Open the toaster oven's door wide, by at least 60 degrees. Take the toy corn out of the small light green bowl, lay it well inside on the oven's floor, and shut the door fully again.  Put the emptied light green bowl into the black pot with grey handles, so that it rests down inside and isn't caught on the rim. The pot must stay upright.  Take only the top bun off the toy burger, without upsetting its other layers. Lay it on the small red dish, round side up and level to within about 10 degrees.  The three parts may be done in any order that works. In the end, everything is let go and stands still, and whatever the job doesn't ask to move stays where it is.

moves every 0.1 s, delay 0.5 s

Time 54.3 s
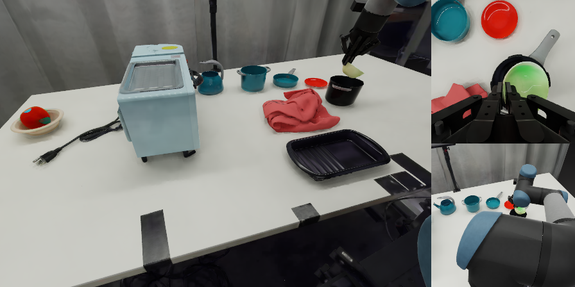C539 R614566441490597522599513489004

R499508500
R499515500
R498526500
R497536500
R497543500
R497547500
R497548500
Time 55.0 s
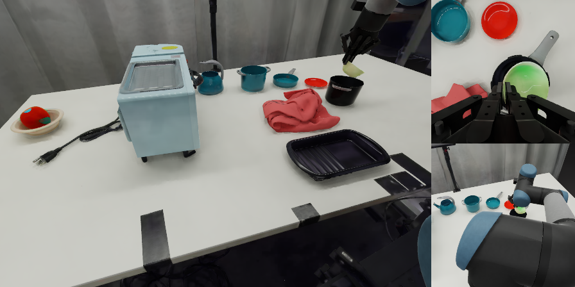C539 R614565441490597522599512489004

R497547499
R498541499
R498536499
R498531499
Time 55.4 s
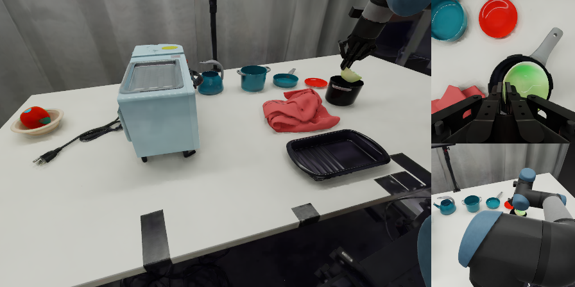C539 R614573442490597523599512489004

R498527499
R498521499
R498516499
R498512499
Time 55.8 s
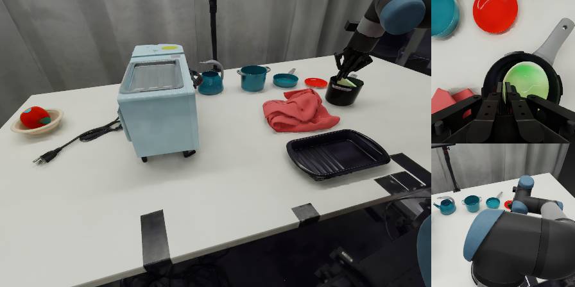C539 R614582442490597523599512489004

R498509499
R498507499
R498505499
R498502499
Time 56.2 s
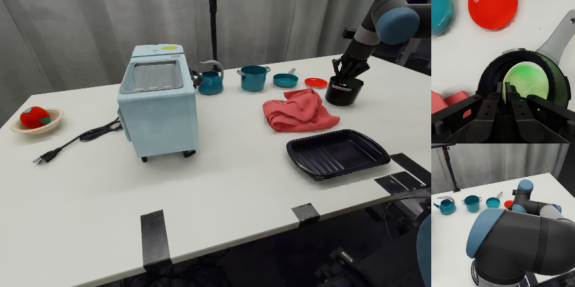C539 R614586442490597523599512489004

hold
hold
R500498500
R500498500
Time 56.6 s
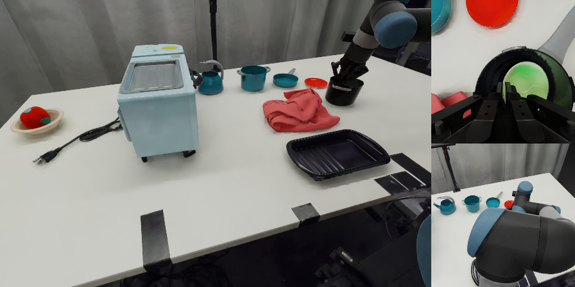C539 R614588442490597522599512489004

R501498501
R501498501
R501498501
R501498501
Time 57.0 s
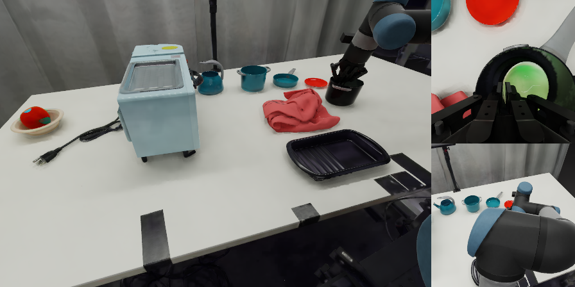C539 R614589442490597522599513489004

R501498501
R501498501
hold
hold
R500499500500500500514
R500499500500500500508
R500499500500500500508
R500499500500500500508
R500499500500500500505
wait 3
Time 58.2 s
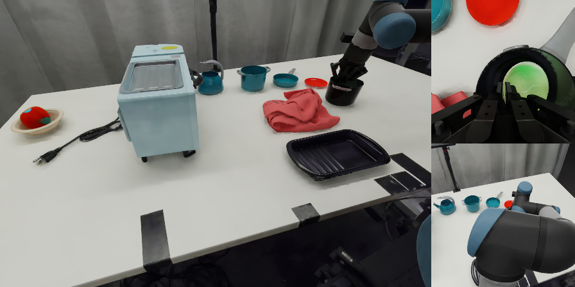C539 R614589442490597522599513489007

hold
hold
hold
hold
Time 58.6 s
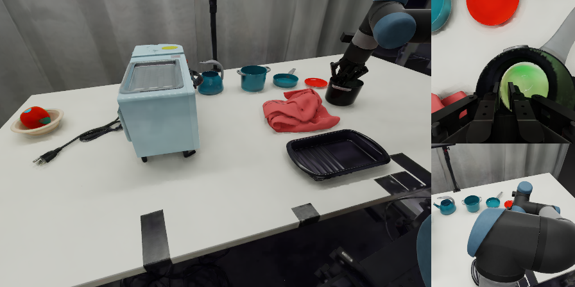C539 R614589442490597522599513489012

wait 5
R501493500
R502486500
R503477499
R504470499
R505458499
R506447499
R512439492500504499500
R518433485501509498500
R532446467501520496540
R544460450502530494540
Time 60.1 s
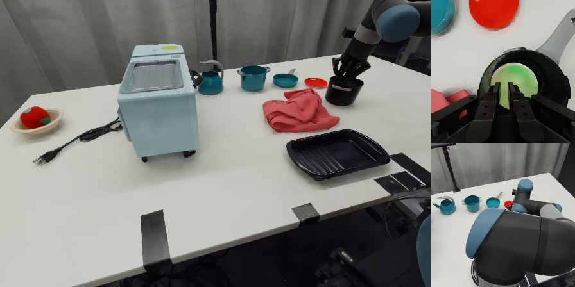C539 R614584442490597522599513489012

R556477435502539492540
R563488425503545491540
R567495419503549490540
R569499415503551490540
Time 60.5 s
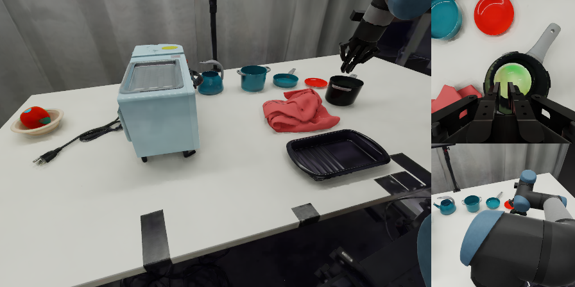C539 R617570440491597522598512486012

R570500413503551490538
R570501413503552489533
R570501412503552489530
R570501412504552489520
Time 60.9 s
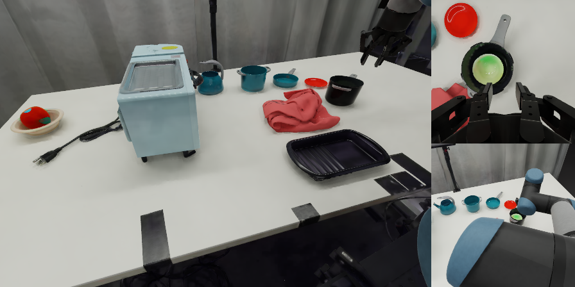C539 R631562424506597525589506454047

R568503414504551489507
R567504415504550490500
R556515430503541492500
R546525444502532494500
